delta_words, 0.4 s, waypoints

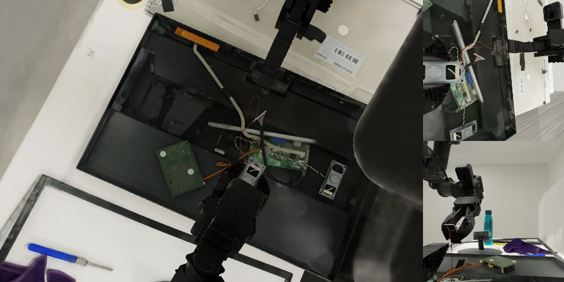R 93 835 264, -43 -11 -90, -6 99 -10, 83. L 63 872 96, 36 69 63, 86 2 -51, 29. Camera 980, 0 98 18, 100 0 0

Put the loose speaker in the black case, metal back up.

R right 1 down 1 tipaway 0 open 1 L right 13 down 20 near 24 tipnear 14 cw 2 tipleft 8 close 29
